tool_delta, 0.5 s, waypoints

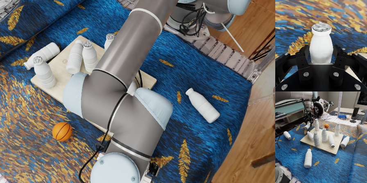R 41 743 187, 15 93 33, -91 0 41, 61. Camera 765, 5 87 50, 100 -6 0

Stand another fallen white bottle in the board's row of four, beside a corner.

R500500500500500500443
